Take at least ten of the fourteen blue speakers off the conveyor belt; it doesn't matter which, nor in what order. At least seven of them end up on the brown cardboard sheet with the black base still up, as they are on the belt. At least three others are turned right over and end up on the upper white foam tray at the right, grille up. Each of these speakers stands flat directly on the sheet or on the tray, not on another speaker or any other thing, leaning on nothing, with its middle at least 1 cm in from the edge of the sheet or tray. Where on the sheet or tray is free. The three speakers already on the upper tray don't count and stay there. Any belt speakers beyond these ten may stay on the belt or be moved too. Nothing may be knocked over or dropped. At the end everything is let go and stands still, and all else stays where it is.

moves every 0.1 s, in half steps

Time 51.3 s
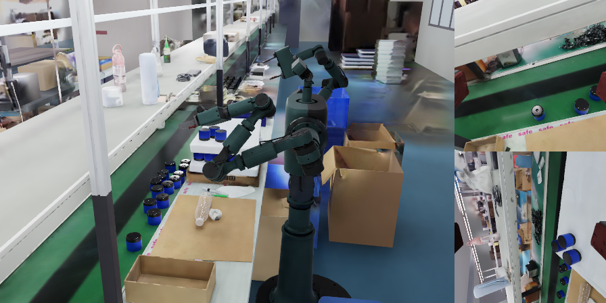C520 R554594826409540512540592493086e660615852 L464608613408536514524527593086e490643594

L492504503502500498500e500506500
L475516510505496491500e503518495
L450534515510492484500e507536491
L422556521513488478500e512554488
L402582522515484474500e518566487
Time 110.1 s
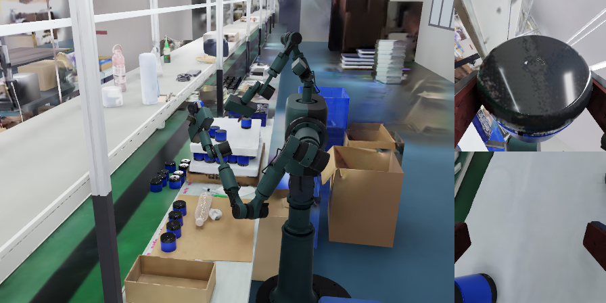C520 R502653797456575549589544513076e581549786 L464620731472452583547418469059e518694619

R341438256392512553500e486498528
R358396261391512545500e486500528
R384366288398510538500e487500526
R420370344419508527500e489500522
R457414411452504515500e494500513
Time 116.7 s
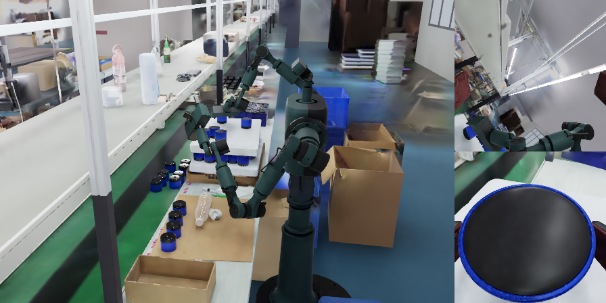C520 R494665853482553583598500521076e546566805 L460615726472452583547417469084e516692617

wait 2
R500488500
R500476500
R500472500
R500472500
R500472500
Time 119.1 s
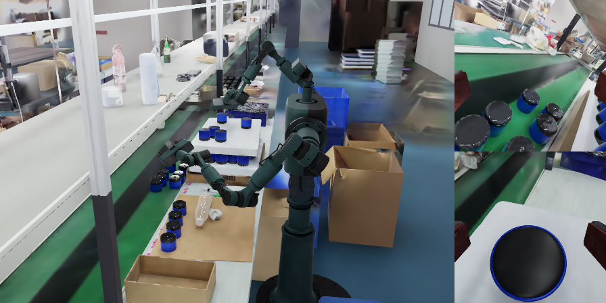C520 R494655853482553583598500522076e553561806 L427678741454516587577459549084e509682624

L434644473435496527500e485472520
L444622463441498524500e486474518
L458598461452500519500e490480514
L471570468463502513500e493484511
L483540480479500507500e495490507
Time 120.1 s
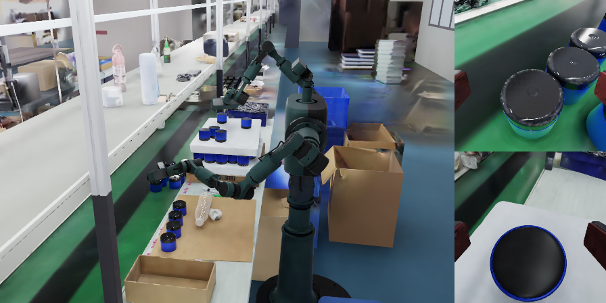C520 R494655853482553583598500522076e553561806 L415706732447545572581501559084e505675628

L495506507500506500492
L488512516500510500492
L489504512
L497508505
L500524500
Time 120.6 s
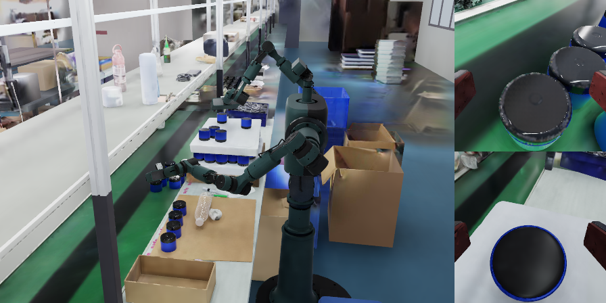C520 R494655853482553583598500522076e553561806 L413709734450545574583501556077e503670630

L500526500
L502528502
L502528502
L500526502
L500518500
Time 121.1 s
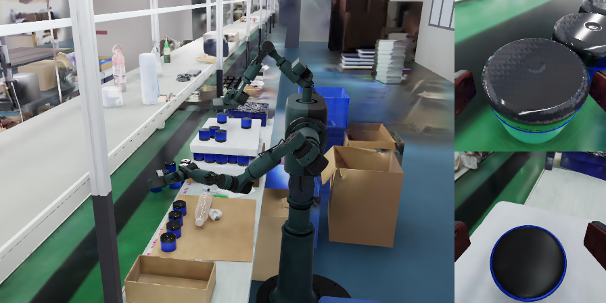C520 R494655853482553583598500522076e553561806 L413717734450546574583501556077e503670633

L502510500
L500508502
L500506502500500500468
L500500500500500500467
L500500500500500500483
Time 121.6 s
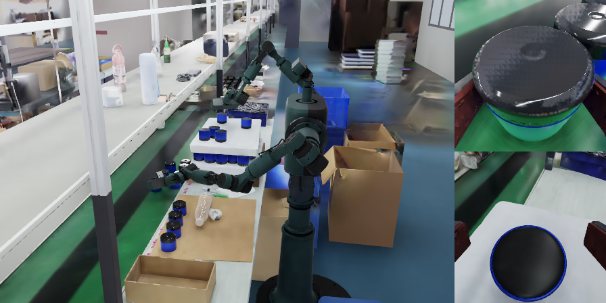C520 R494655853482553583598500522076e553561806 L413719734450546574583501556059e503670633

L500500500500500500486
L500500500500500500486
L500500500500500500486
L500488500
L500476500
L500472500
L500474500
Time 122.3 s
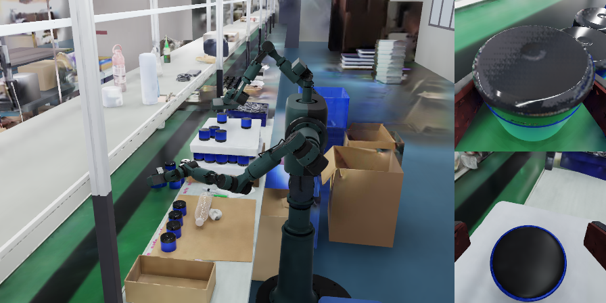C520 R494655853482553583598500522076e553561806 L414713735450546574583501555059e503670632

L500474500
L500476500
L498474498
L500472498
L500474500
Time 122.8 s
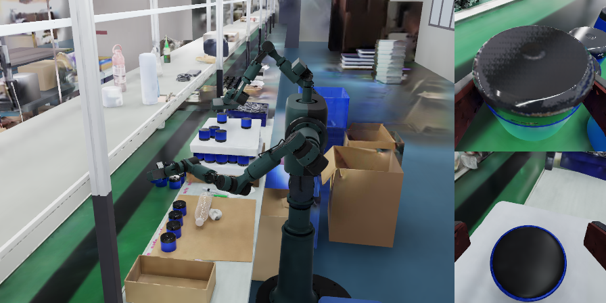C520 R494655853482553583598500522076e553561806 L414707735451546574583501555059e502670630

L500474500
L500472500
L498474498
L498486498
hold
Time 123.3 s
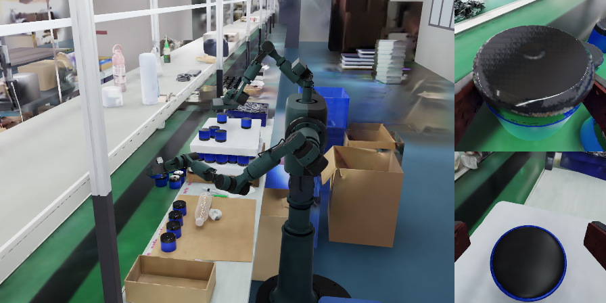C520 R494655853482553583598500522076e553561806 L414701735451546574583501555059e502669629

hold
hold
L508492511508500497490e502502500
L529466536523500491490e506510499
L556430567544502480490e510518501
L582398583562504469490e516526502
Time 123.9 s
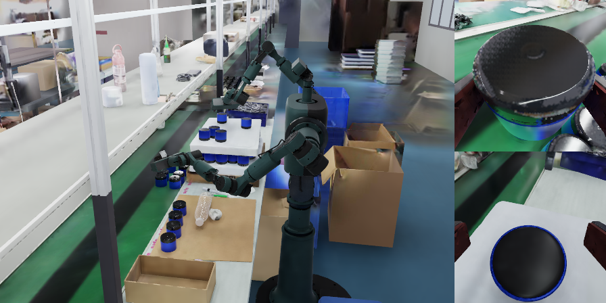C520 R494655853482553583598500522076e553561806 L422689744455531584582477552059e503672629

L603366585575508459490e520532501
L615346573582512450490e523534503
L620334550585516442490e527536502
L618328522583522440490e529536502
L606336493578524439490e529534502
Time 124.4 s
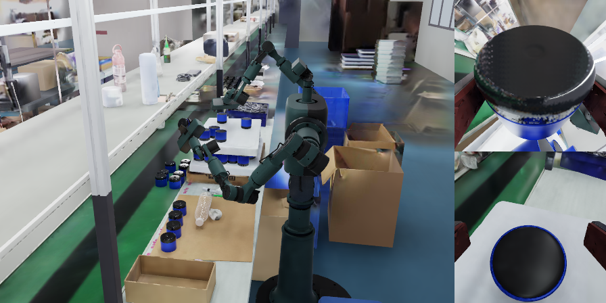C520 R494655853482553583598500522076e553561806 L452644757471477593555416497059e509681629

L589356475571526442490e526530500
L568386466556524454490e520522499
L546418465541520462490e516518500
L525454476525512478490e510510499
L509484493509504493490e504504499
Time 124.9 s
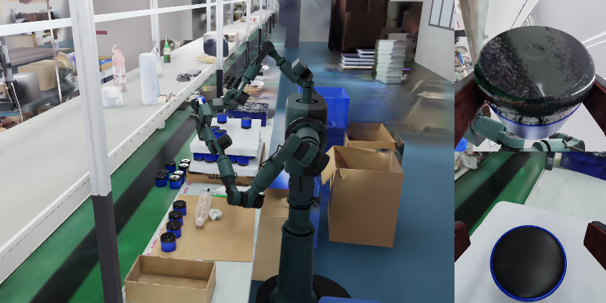C520 R494655853482553583598500522076e553561806 L467621751473450582520414454059e513686629

Le509506505
hold
hold
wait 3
R492496483493502507500e506496499
R469486436476508528500e518486496
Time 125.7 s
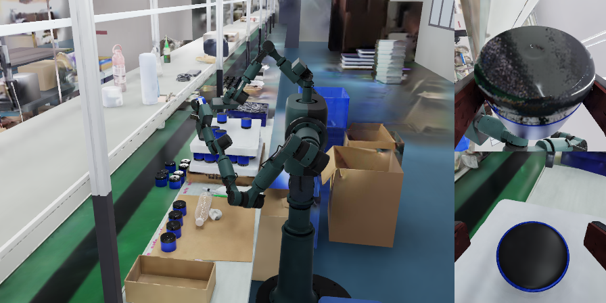C520 R492654850480556581598507519076e555560806 L467621751474450583520413454059e514686630

R440470373455516551500e533476489
R424450315434520566500e546468483
R427424268419522570500e558464482
R443396237408522563500e562466483
R469380232406516551500e561470486
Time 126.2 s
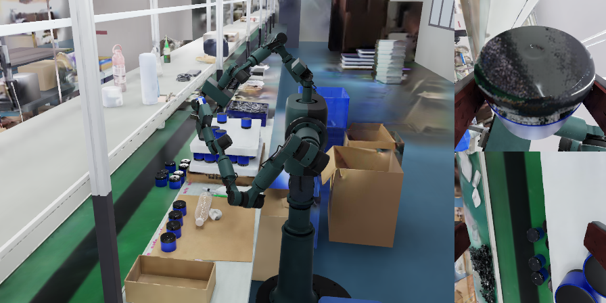C520 R476638799455579542579557478076e567553802 L467621751474450583520413454059e514686630

R496376256414512538500e555476488
R513392306433506524500e541484490
R516432385459502512500e525490494
R508476458484502502500e510496497
R501496494
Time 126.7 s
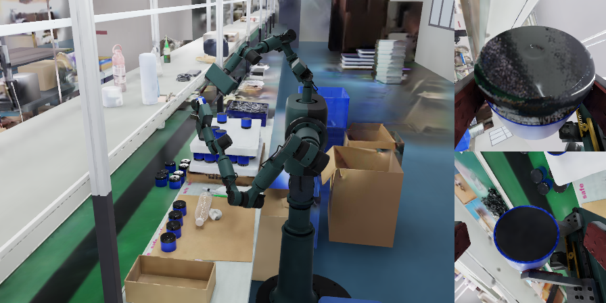C520 R477615756440580503565551444076e576549800 L467621751474450583520413454059e514686630

hold
hold
hold
R492508497500498500508
R481514495500500500508
R481514497
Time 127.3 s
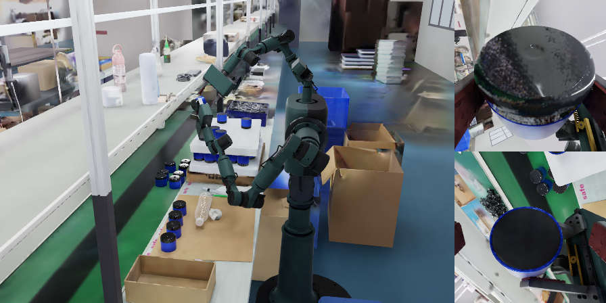C520 R475617756440580503565551444084e574550799 L467621751474450583520413454059e514686630

R483512492
R481514491
R481516491
R483514490
R485512492
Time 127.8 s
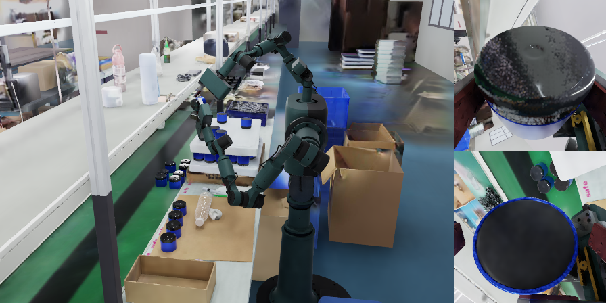C520 R470621754440580503565551444084e569551796 L467621751474450583520413454059e514686630

R485510494
R489508495
R494506497
R494504497
R495502497500500500460
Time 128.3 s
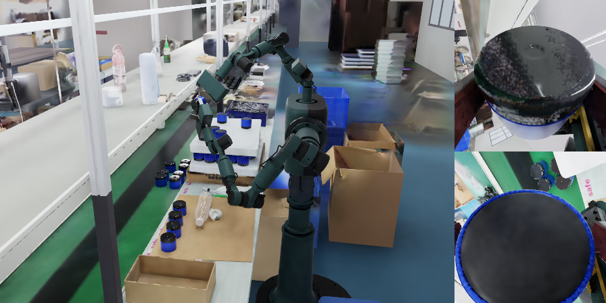C520 R468623752440580503565551444076e567552795 L467621751474450583520413454059e514686630

R500502498500500500460
R500500500500500500476
R500500500500500500486
R500500500500500500486
R500500500500500500486
L500502500500500500526
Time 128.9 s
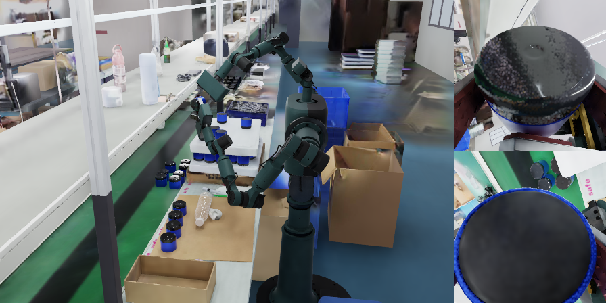C520 R467623752440580503565551444059e567552795 L467621751473450582520414454064e514686630

L500500500500500500526
L500500500500500500514
hold
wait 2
R507492505 L491494495
R515484508 L484486490
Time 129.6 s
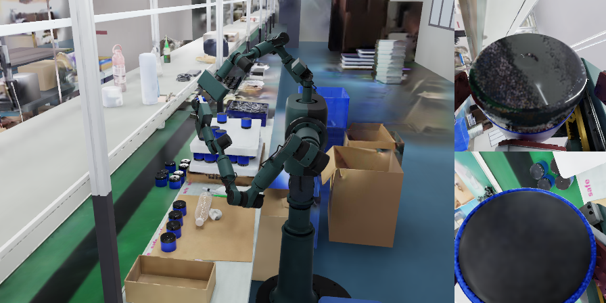C520 R468622753440580503565551444059e567552795 L466619750473450582520414454084e513685629

R517480510 L482484488e489490495
R517480510 L483484490
R518482512 L483484490
R511490507 L489490493
R504496501 L498496498
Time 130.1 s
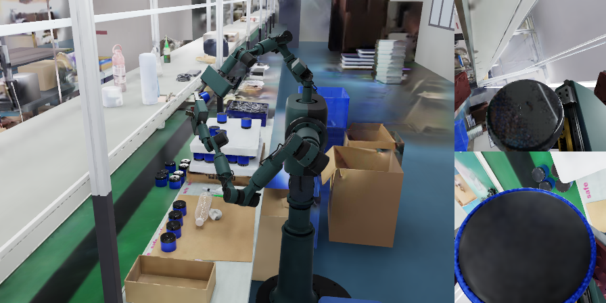C520 R472618755440580504565551444059e571551798 L462616747473449582521414453084e510682628

hold
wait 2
R501522524512498496490e494502499
R508578586538494485490e476510499
R524634658570488468490e453520498
R549660709590482451490e437530497
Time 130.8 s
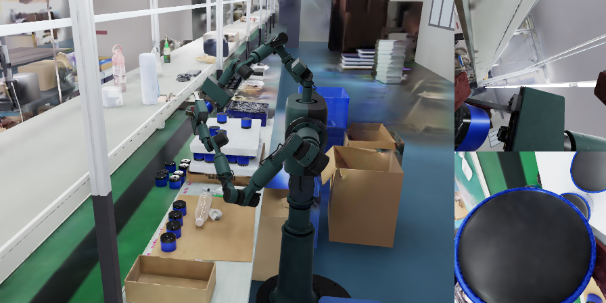C520 R476638780453583531578555471059e565553798 L462616748473449582521414453084e510682628

R574646730598476438490e429538496
R591614722595472430490e429542498
R591574689581474430490e437542499
R576542641562478441490e451536499
R545520579537486465490e470522500
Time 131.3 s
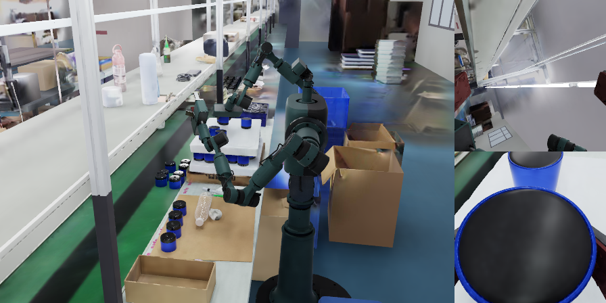C520 R497661829483558580598504518059e549563797 L462616748473449582521414453084e510682628

R516506526512494488490e488510500
R503500504
hold
hold
hold
R500512500
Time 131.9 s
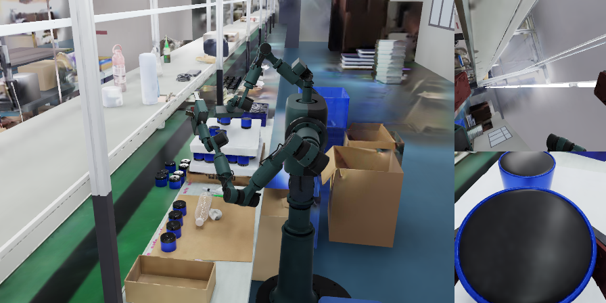C520 R498662831483556581598501520059e548564797 L462616748473449582521414453084e510682628

R500522500
R500518500
R500512500
R500506500502500500518
R500502500502500500518
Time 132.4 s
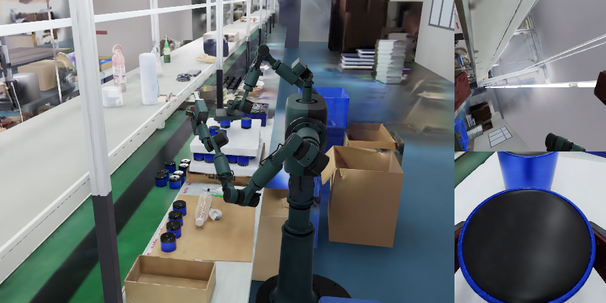C520 R498665831483556581598501520071e546565797 L462616748473449582521414453084e510682628

R500500500500500500509
hold
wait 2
R500488500
R500476500
R500472500
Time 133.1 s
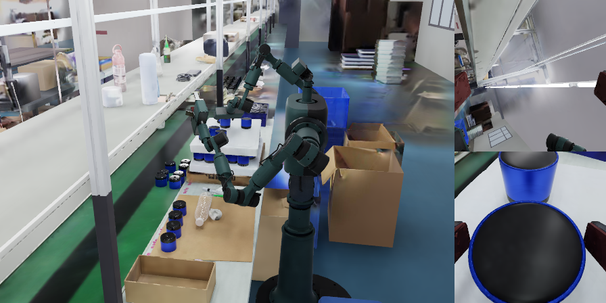C520 R498662831482555582598500521076e548564797 L462616748473449582521414453084e510682628

R500472500
R500478500
R500478500
R500474500
R500472500
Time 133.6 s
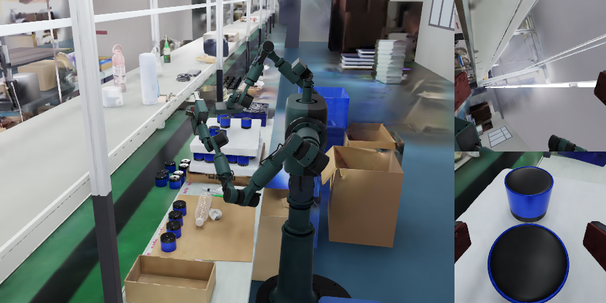C520 R498655831482555582598500521076e552561798 L462616748473449582521414453084e510682628

R500472500
R500478500
R500490500
hold
hold
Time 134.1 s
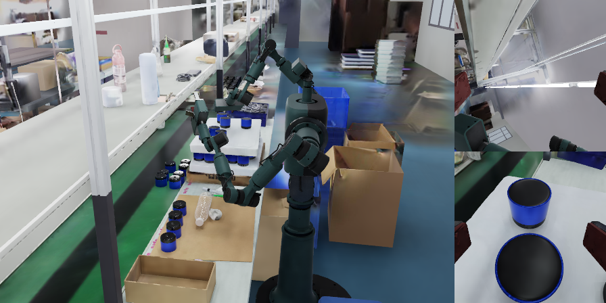C520 R498652831482555582598501521076e554559799 L462616748473449582521414453084e510682628

hold
L496504503498498502500e498498498
L489514508491494509500e498496502
L480528517480490519500e501496508
L471546524471484526500e502496512
L463562527463480535500e504496516
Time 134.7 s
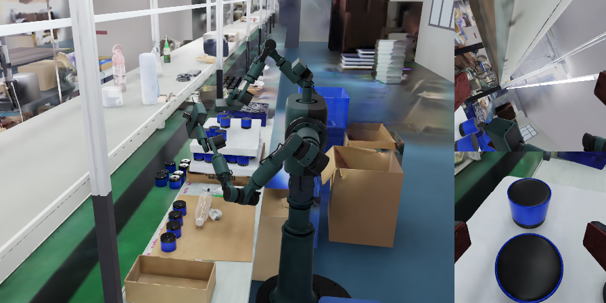C520 R498652831482555582598501521076e554559799 L457624752472460588539412472084e510681629

L455576526455480541500e502492518
L449592525449482539500e505492522
L444608522445482542500e505492523
L443620514440484545500e505492523
L448630503437490541500e505490523
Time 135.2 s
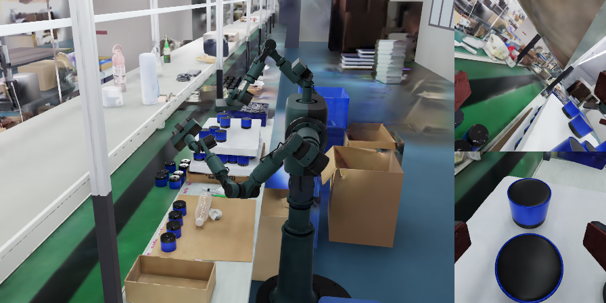C520 R498652831482555582598501521076e554559799 L442654757466497594573436524084e511679635

L454636492437496539500e507490523
L461638483436502533500e508490525
L472634474437506529500e508490525
L483626468443510524500e507492521
L493614467448512519500e506492517
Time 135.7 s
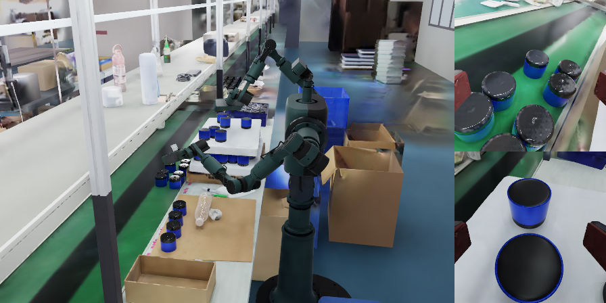C520 R498652831482555582598501521076e554559799 L434691750465541584588483545084e513677641

L499596466456512514500e506494515
L504576469463512511500e506494513
L505556477475510508500e503496510
L504530485486506504500e503498506
L501510494e500498502
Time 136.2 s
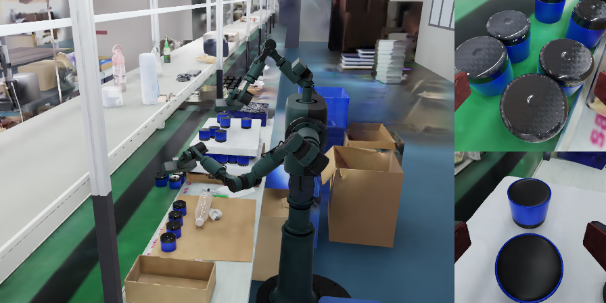C520 R498652831482555582598501521076e554559799 L435707744468559574592500539084e514676644

hold
hold
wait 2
L500510502500500500492
L503522506500500500492
L503526504
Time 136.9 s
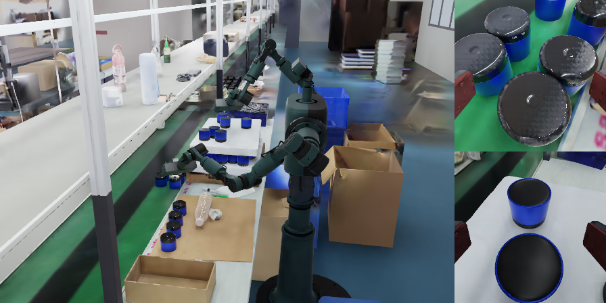C520 R498652831482555582598501521076e554559799 L435709745468559574592501539077e514676644

L500526502
L500528500
L500528500
L500528500
L500520500
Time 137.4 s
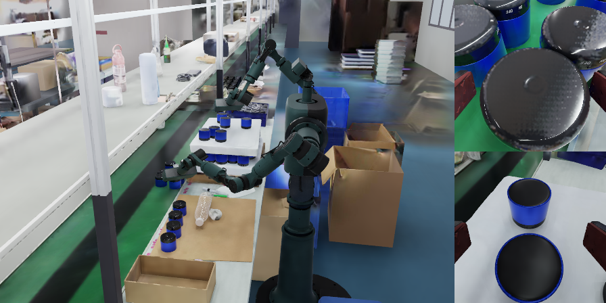C520 R498652831482555582598501521076e554559799 L435717745468559574592501539076e515677644

L500510500
L500508500
L502506500500500500468
L500500500500500500468
L500500500500500500483
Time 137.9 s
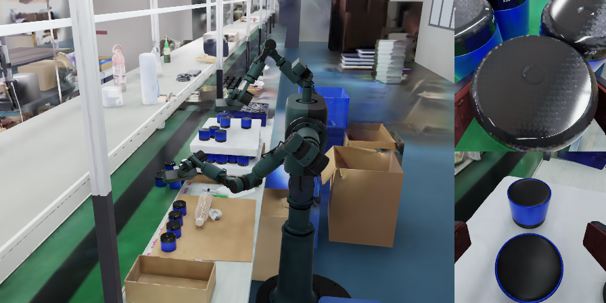C520 R498652831482555582598501521076e554559799 L435719745468559574592501539059e515677644

L500500500500500500486
L500502500500500500486
L500500500500500500486
L500488502
L500476500
L500474500
L500472500
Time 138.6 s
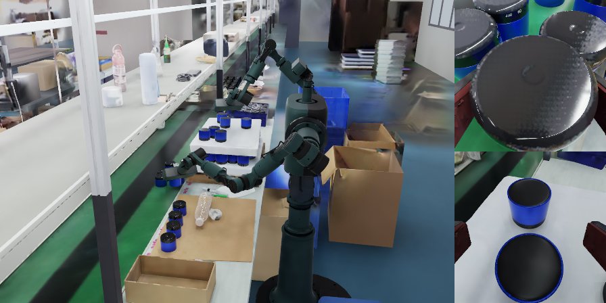C520 R498652831482555582598501521076e554559799 L435714745468559574592500539059e515677644

L500472500
L500474500
L500476500
L500474500
L500472500
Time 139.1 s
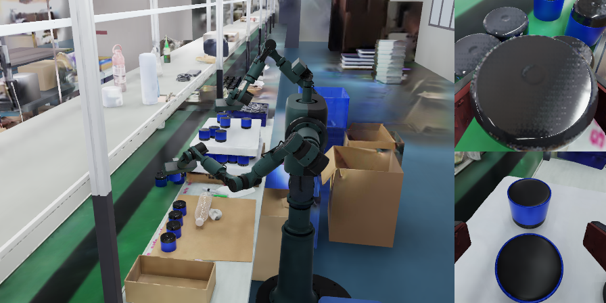C520 R498652831482555582598501521076e554559799 L435707744468559574592500539059e514676644

L498472500
L498472500
L500474500
L500486502
hold
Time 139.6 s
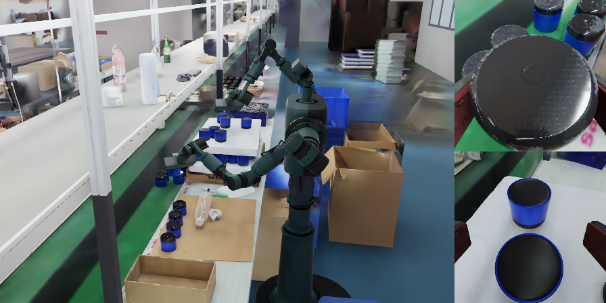C520 R498652831482555582598501521076e554559799 L435701745468559574592500539059e513674644

hold
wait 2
L499498494e500502498
L495494478501500496490e501506494
L488490459505498493490e502512488
L483486438507496491490e505522481
